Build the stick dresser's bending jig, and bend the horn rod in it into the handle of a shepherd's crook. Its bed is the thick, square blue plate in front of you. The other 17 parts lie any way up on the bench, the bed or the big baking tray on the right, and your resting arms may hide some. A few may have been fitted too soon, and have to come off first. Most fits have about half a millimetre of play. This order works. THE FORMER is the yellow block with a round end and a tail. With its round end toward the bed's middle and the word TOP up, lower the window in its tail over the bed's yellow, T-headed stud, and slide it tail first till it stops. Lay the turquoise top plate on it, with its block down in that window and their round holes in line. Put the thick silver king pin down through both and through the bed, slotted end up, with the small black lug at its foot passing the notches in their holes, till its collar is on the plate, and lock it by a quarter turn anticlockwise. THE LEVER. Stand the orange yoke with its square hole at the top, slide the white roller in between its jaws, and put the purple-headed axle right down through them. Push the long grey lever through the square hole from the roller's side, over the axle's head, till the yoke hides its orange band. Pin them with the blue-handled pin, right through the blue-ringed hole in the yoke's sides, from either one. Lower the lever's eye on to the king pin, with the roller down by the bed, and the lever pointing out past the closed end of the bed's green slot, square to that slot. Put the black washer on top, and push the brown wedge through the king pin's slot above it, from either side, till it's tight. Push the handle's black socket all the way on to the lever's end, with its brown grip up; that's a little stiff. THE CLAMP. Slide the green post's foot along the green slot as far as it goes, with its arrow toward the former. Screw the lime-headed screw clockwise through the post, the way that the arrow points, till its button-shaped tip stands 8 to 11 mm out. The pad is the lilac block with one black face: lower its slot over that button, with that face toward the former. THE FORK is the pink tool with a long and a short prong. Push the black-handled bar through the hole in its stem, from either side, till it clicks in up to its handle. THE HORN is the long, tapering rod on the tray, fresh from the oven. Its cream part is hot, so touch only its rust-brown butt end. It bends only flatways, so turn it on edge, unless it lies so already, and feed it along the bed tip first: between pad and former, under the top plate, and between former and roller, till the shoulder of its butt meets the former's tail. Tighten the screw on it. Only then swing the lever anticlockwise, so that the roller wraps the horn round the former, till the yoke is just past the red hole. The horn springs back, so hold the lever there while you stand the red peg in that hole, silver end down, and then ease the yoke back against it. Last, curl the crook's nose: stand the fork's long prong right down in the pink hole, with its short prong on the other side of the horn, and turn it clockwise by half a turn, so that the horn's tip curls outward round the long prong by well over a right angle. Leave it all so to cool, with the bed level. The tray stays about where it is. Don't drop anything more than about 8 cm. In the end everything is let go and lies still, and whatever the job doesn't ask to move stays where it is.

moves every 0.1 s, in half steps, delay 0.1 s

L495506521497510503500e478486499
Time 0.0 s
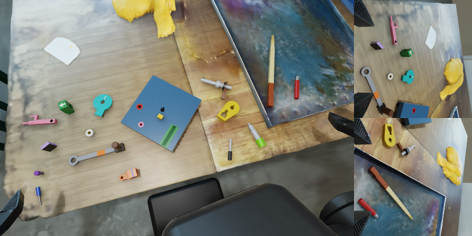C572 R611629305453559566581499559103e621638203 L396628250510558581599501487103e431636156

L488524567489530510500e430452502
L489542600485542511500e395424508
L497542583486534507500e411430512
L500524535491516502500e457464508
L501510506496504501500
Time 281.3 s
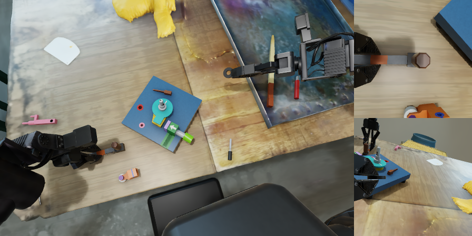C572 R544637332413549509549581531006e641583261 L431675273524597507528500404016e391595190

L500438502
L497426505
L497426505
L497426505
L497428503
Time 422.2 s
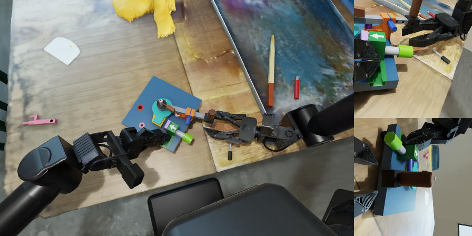C572 R525667300408526528528497596045e614584289 L494663288572562532466572439002e396612200

L503498505
L503500505
L503500507
L503498507
L500500500
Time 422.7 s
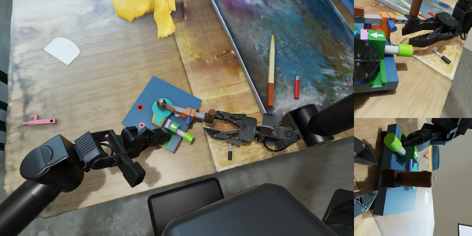C572 R525667300408526528528497596045e614584289 L494664288572562532465571439001e397613201

L500500500500500500505
L500500500500500500505
L500500500500500500505
L500500500500500500505
L501500502500500500505
L501500504500500500505
L503500505500500500505
L500500500500500500505
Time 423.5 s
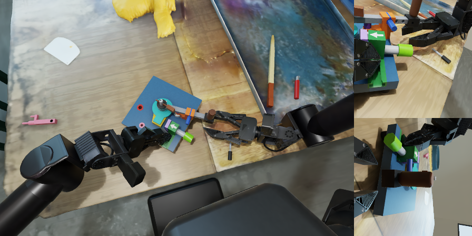C572 R525667300408526528528497596045e614584289 L494664288572562531465571439001e397613201

L500500500500500500505
L498500500500500500505
L498500500500500500505
L500498502500500500505
L501500502500500500505
L503500505500500500505
L503500507500500500505
L500500500500500500505
L500500500500500500506
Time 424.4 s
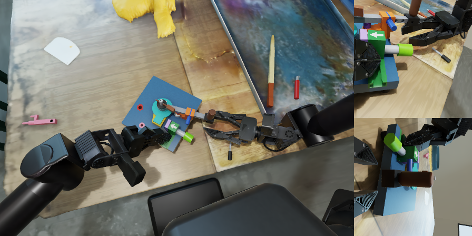C572 R525667300408526528528497596045e614584289 L494664288572563531464571439000e397613202

L498500500500500500506
L498500500500500500506
L497500495500500500506
L494500490500500500505
L494484490500500500505
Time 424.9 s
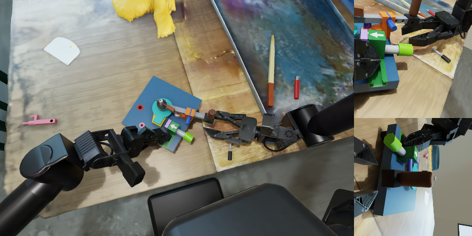C572 R525667300408526528528497596045e614584289 L494664288572562531464571439001e396612201

L496468493500498500505
L495458497500498500505
L495458495500498500505
L495458497502498499505
L495458497502500499505
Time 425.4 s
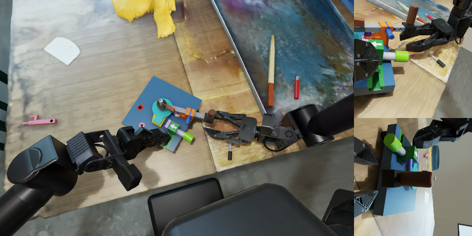C572 R525667300408526528528497596045e614584289 L493655286572562532466571439001e395608199

L496474499502500500505
L498490501501500502505
L498498500500500500505
hold
hold
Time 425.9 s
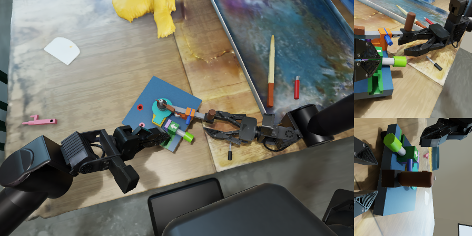C572 R525667300408526528528497596045e613582290 L493652286572561532466572439002e394606198

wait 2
R505502503503494497500e493490504
R522504509509478486500e474462514
R549500528519462472500e454424522
R575488550526454461500e443400517
R586474563528460461500e447398508
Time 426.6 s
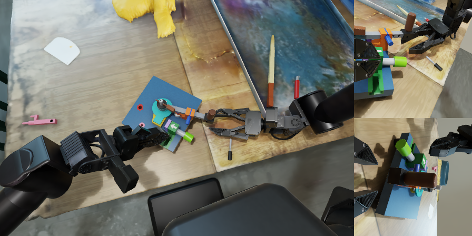C572 R533668303409540508503486599045e608574292 L493652286572561532466572439002e394605198

R567472555521476472500e463428500
R532486528511490486500e484466498
R508496508503498497500
hold
hold
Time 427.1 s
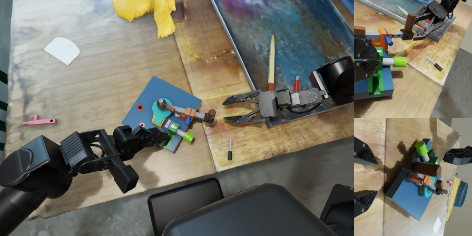C572 R541664310413550503490477597045e602562293 L493652286572561532466572439002e394605198

hold
hold
R506496501505488495500e494488499
R526484504519460482500e487464493
R562468525536432461500e479432485
R607454568549422441500e473410473
